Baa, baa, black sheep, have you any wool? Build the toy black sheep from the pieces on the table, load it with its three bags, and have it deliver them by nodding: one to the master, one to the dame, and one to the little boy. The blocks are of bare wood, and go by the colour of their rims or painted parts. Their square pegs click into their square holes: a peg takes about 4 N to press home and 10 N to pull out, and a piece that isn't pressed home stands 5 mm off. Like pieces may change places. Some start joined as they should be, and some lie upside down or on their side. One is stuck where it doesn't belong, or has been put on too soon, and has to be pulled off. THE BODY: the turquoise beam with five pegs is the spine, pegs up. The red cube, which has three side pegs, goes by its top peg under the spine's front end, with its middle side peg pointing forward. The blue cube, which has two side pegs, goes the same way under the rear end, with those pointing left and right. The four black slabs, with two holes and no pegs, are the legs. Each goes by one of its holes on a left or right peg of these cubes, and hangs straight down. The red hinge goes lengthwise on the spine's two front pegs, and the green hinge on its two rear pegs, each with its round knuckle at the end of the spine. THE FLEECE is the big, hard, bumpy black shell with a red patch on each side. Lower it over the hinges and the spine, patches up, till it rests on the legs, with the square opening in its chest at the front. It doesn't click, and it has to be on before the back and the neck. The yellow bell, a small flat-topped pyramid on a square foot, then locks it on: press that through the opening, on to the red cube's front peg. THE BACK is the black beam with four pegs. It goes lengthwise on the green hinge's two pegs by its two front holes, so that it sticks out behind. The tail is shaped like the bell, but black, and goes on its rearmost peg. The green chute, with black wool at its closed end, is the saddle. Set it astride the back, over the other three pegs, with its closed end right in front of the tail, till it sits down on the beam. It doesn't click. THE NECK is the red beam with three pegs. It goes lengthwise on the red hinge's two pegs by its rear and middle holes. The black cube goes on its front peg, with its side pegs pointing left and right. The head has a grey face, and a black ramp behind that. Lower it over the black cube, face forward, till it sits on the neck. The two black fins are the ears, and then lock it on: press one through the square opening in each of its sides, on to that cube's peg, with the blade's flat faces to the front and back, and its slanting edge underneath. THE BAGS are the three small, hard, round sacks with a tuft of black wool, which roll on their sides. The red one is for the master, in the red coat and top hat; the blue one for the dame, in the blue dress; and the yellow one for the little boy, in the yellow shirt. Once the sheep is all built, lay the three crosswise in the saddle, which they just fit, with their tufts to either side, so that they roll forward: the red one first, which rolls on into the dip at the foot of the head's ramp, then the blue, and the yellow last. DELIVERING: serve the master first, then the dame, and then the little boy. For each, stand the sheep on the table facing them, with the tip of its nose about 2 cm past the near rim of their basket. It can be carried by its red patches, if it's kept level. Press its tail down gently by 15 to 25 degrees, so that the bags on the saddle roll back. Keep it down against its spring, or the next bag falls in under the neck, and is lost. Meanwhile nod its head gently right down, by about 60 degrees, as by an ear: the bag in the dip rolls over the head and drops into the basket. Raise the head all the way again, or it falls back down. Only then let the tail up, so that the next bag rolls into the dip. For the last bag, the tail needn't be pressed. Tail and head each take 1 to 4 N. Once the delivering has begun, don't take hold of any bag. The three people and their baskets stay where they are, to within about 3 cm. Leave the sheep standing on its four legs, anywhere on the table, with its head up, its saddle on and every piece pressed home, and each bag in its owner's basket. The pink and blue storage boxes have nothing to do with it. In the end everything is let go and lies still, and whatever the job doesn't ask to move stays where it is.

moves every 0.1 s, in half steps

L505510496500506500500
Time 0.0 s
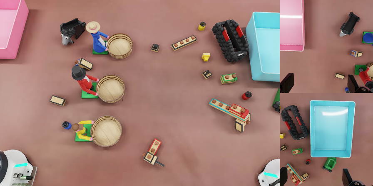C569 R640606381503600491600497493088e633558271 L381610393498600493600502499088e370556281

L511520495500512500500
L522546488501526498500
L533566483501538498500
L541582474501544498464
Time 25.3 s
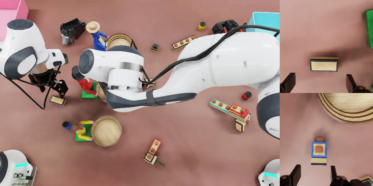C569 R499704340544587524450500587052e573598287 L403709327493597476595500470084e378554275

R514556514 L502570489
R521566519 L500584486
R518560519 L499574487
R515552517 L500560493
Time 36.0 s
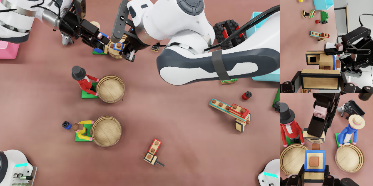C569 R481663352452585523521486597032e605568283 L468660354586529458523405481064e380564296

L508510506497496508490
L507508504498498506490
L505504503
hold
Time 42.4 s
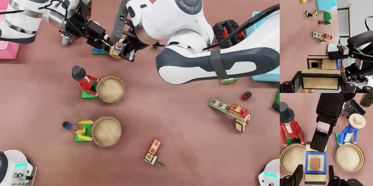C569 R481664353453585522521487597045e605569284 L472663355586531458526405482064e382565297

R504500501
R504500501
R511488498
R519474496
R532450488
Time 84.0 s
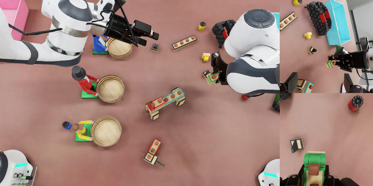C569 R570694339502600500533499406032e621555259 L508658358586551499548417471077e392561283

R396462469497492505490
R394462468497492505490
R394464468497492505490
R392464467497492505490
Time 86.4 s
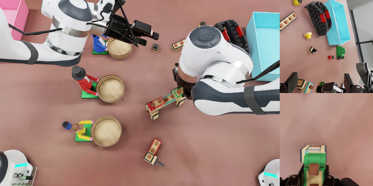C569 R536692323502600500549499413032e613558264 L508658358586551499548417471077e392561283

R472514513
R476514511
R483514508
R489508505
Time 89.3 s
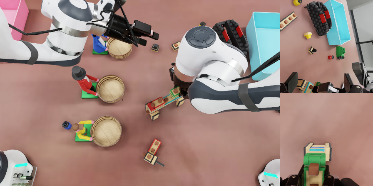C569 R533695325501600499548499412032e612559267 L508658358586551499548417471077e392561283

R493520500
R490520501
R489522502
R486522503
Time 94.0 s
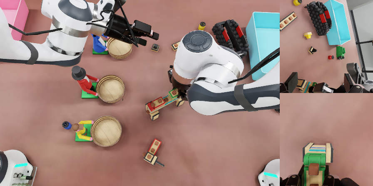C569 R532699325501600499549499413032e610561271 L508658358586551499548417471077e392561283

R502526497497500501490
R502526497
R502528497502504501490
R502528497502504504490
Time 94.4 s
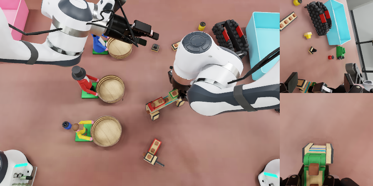C569 R533700325502600500548499412032e610561271 L508658358586551499548417471077e392561283

R503532495498504506490
R503534495496502509490
R504536493492500509490
R506538494488500507490
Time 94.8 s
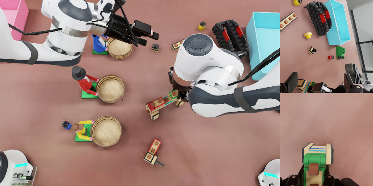C569 R533701325500600500547500412032e610561271 L508658358586551499548417471077e392561283

R507540493486496503490
R506544492483494501490
R507546490485494497490
R508548488486492496490
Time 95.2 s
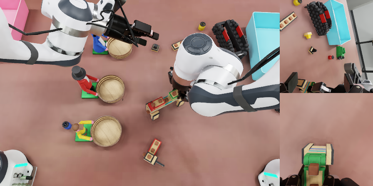C569 R533701325501600500548499412032e610561272 L508658358586551499548417471077e392561283

R509552487489494495490
R510556485492492497490
R510560485493494500490
R511564483493496503490
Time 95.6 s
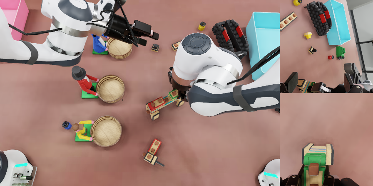C569 R533701325501600500549499413032e609561272 L508658358586551499548417471077e392561283

R511568483492500504490
R514572483490502508490
R500500500500500500490
hold
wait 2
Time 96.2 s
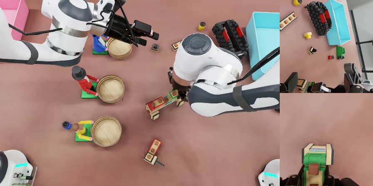C569 R533701325501600500549499413032e609561272 L508658358586551499548417471077e392561283

R500500500500500500514
R500500500500500500514
R500500500500500500514
R500500500500500500511
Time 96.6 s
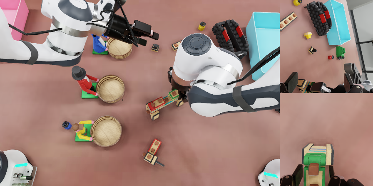C569 R533701325502600500549499413046e609561272 L508658358586551499548417471077e392561283

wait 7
R500490500
R500482500
R500460500
R500438500
R509410508500484500500
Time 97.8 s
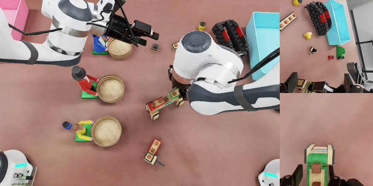C569 R533697326503600501549499413046e610560270 L508658358586551499548417471077e392561283

R517390514499468502500
R538412530501460503540
R556440546501458503540
R562472551499462502540
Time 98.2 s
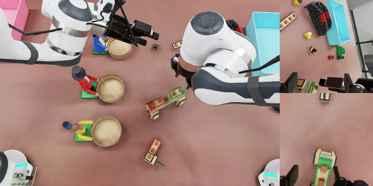C569 R537684332503600504564501423066e614557263 L508658358586551499548417471077e392561283

R568498552499464502529
R570510554497464501515
R565512550499464502500
R565514555501462503500
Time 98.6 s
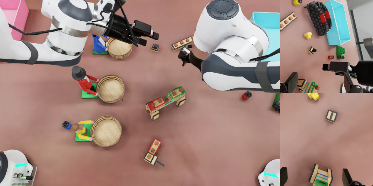C569 R548684341504600503576499435088e617557264 L508658358586551499548417471077e392561283

R562514558502462504500
R560516559502462504500
R562518563502462504500
R562520565502460504500
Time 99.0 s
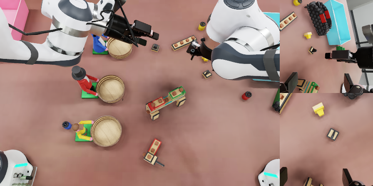C569 R558685350503600505586500449088e618557265 L508658358586551499548417471077e392561283

R559522563502462504500
R560524566502462504500
R558524568503460502500
R554522567503462502500
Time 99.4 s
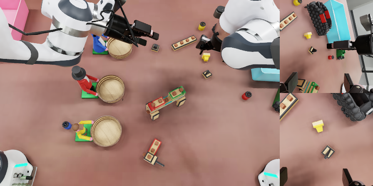C569 R568686359502600506594500465088e620558268 L508658358586551499548417471077e392561283

R555522573503460502500
R556520578503460502500
R552520578503460502500
R554522581503460502500
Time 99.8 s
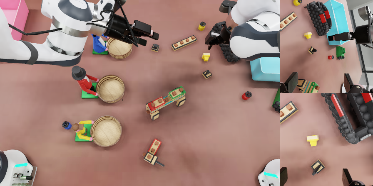C569 R578688367501600508599500483088e622559272 L508658358586551499548417471077e392561283

R553522583503460502500
R552522580503462502500
R553522583503462502500
R555522584503460502500
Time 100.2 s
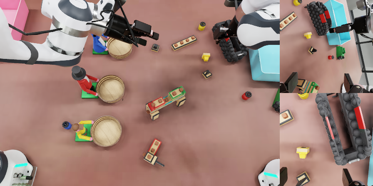C569 R587689377501600509600499501088e624561278 L508658358586551499548417471077e392561283

R552522580503462502500
R548520575503464502500
R540520567503470502500
R529518558503474502500
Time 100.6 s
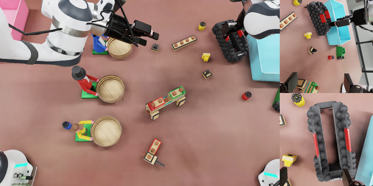C569 R596691386500600510599499516088e627563283 L508658358586551499548417471077e392561283

R523516549502478504500
R517516543502480504500
R513514535502484504500
R511512531502486504500
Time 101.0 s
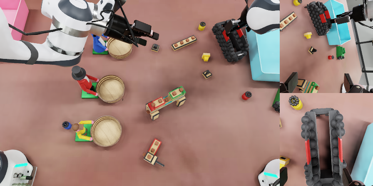C569 R599691390499599511597498524088e628565286 L508658358586551499548417471077e392561283

R507512529501488503500
R507512529501488503500
R510512528501488503500
R511514527501488503500
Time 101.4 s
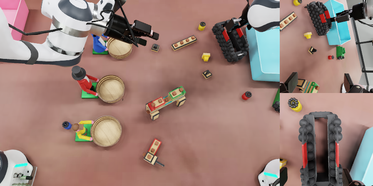C569 R601691392499599511596498528088e629566287 L508658358586551499548417471077e392561283

R507512522501490503500
R503512517501492503500
R500510514501494503500
R499510512501494503500
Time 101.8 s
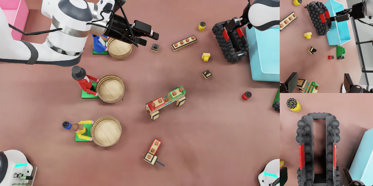C569 R602692393499599511596498529088e629566288 L508658358586551499548417471077e392561283

R499510512501494503500
R499510512
R496508509
R496504507
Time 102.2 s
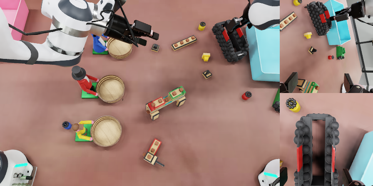C569 R602693395498599511595498531088e630567289 L508658358586551499548417471077e392561283

R493500503
R496498499
R497496498
R499498497
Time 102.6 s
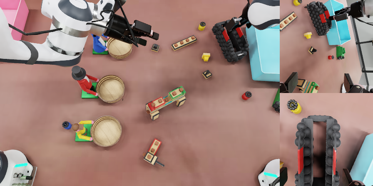C569 R602693395497599511595499532088e630567290 L508658358586551499548417471077e392561283

hold
hold
R501498496
R501498496
R499498497
R499498497
R499498497
R501498496
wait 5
R500522500
R499544504
R500562507
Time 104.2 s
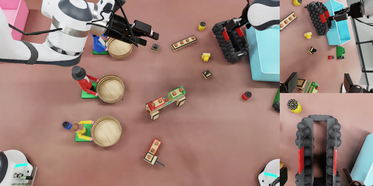C569 R601695395497599511595500531088e630568291 L508658358586551499548417471077e392561283

R499578512
R500572514
R500560514
R500542514
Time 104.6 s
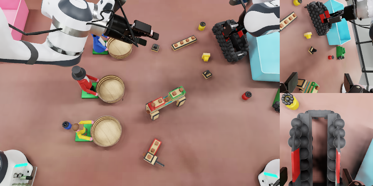C569 R601703394495599511595501531088e630571294 L508658358586551499548417471077e392561283

R499528516
R501520517502498494500
R501516517502498494500
R503516517502498494500
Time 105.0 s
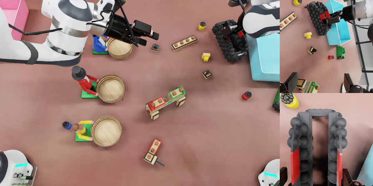C569 R601704394495599511595501531088e630571295 L508658358586551499548417471077e392561283

R503516517
R503516517
R502516516
R500512514
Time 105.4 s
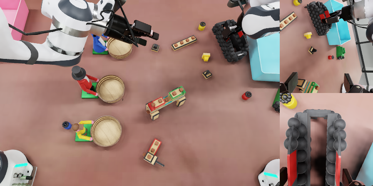C569 R601705395497599511595499532088e630572296 L508658358586551499548417471077e392561283

R498508511
R498502506500502500460
R502498501500502500460
R501496498500500500460
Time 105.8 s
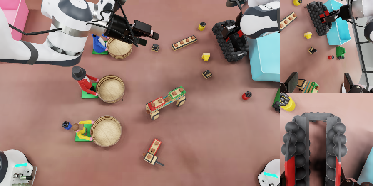C569 R601707397497599511595499532073e629573298 L508658358586551499548417471077e392561283

R502496497500500500460
R502496497500500500460
R502496497500500500460
R502496497
R502496497
R502496497
R502496497
R502496497
R502496497
R502496497
R502496497
R502486497
R502478497
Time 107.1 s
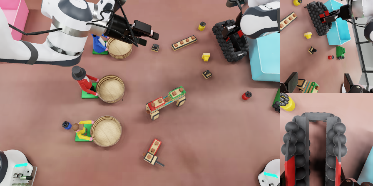C569 R601707397497599511595499531073e630573298 L508658358586551499548417471077e392561283

R501452496500496500490
R501426496500492500490
R483400479498476499490
R468384465498460499490
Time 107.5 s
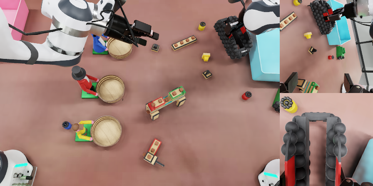C569 R602699397498599512593497536073e630570294 L508658358586551499548417471077e392561283

R447398446498454499490
R434418430497454501490
R434444425496460502490
R433460420496462502490
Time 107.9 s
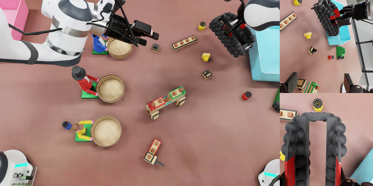C569 R593687390499599511583495555073e628564285 L508658358586551499548417471077e392561283

R434464423496462502490
R439466429496464502490
R435462428496462502490
R432460426496460502490
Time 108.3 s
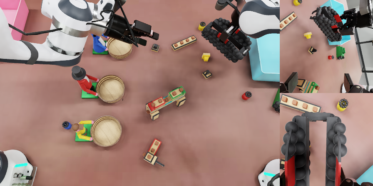C569 R585684381498600510572494569073e626561279 L508658358586551499548417471077e392561283

R434460430496464502490
R430458428496462502490
R428456424496462502490
R432458429496464502490
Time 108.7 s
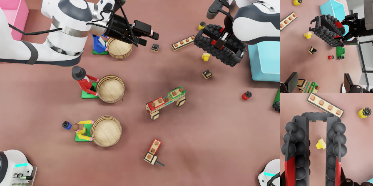C569 R576681371498600508558495581073e624559273 L508658358586551499548417471077e392561283

R430458428498462503490
R429456426498460503490
R434458430498462503490
R432458429496462502490
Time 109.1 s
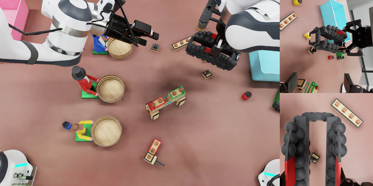C569 R567677362499600507542495590073e622557267 L508658358586551499548417471077e392561283

R430456428496462502490
R433458431496464502490
R429456429498462503490
R428456428497460505490
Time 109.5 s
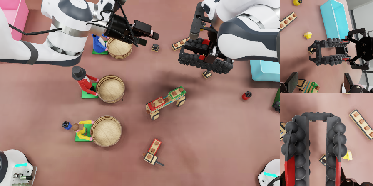C569 R559673353499600505526495597073e620556262 L508658358586551499548417471077e392561283

R431458430497462505490
R430456428495462504490
R429456426496460502490
R431458430495462504490
